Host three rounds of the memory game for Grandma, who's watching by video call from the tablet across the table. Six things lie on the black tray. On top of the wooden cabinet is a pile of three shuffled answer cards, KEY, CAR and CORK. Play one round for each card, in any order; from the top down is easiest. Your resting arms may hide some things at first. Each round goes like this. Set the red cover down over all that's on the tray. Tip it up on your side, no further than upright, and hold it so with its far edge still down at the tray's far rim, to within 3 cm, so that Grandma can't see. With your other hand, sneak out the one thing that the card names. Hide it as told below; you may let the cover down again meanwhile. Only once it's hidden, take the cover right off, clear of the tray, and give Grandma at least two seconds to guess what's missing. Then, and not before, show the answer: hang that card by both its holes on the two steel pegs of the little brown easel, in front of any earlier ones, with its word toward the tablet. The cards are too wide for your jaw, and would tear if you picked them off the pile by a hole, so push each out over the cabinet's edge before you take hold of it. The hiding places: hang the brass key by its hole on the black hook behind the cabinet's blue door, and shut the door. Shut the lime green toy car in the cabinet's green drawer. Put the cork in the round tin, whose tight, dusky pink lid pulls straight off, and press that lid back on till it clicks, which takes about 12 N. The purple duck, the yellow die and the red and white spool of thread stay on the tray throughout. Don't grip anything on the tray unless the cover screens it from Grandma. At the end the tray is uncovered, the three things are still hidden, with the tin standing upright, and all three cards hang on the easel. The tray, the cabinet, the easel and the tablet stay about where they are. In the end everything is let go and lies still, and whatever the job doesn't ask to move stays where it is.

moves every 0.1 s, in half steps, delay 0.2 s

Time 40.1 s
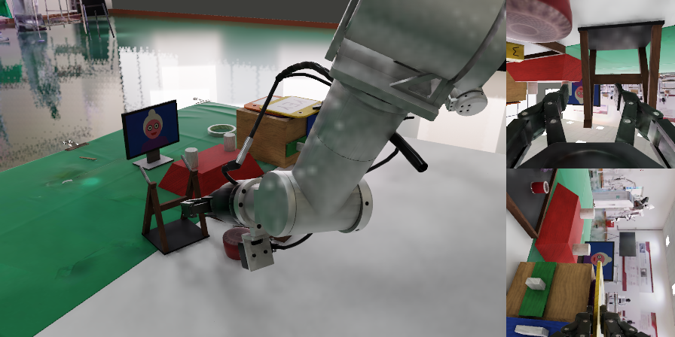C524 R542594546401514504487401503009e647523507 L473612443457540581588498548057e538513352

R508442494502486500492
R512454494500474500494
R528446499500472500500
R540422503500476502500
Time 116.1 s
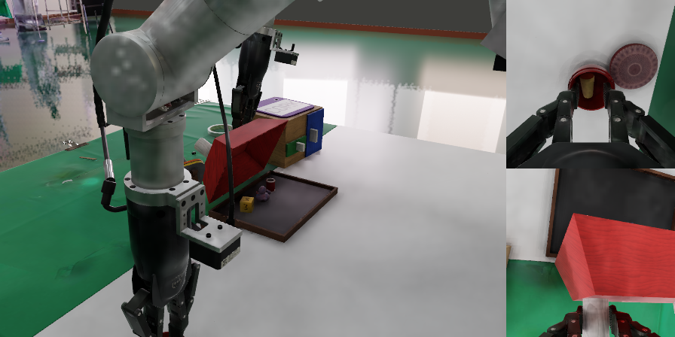C524 R493600518481595476457470415031e569500511 L474623363495600506553497585029e522488344

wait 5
L500480500
L498462500
L496452498
L496450504
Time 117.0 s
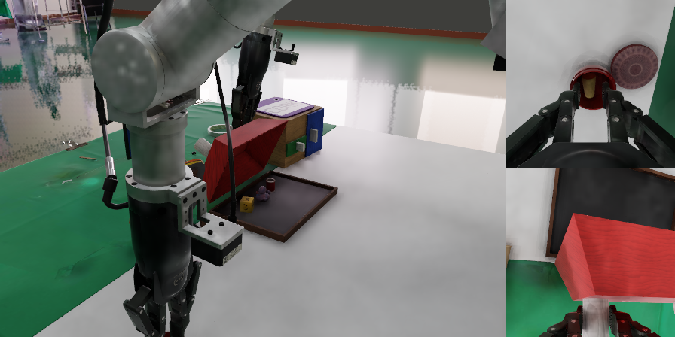C524 R493600518481595476457470415031e569500511 L474620362496600506553497584028e522486343

L496468504
L496488504
L498496504
L498496504
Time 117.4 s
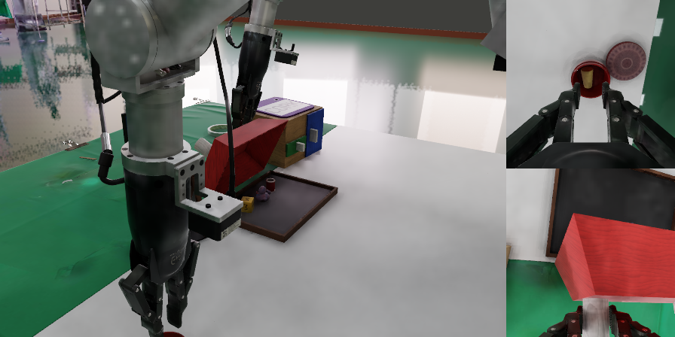C524 R493600518481595476457470415031e569500511 L474614362495600506554498584028e523482340

L498498502
L496498502
L498498502
hold
hold
